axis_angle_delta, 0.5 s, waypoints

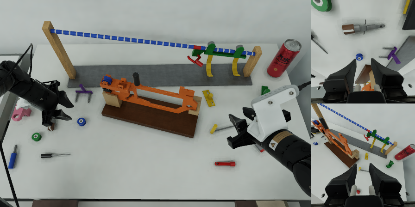R 249 -201 204, 76 26 -60, 41 -91 12, 31. L 338 289 58, 5 -35 -93, 100 2 5, 37. Camera -4 -7 705, 50 2 -87, 1 -100 -1

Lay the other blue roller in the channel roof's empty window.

right position: 0.0 0.0 0.0; rotation: -0.68 0.71 -0.20 0.1; gripper: 3.0
left position: -1.1 -0.8 0.4; rotation: -0.57 0.79 -0.21 3.1; gripper: 3.8
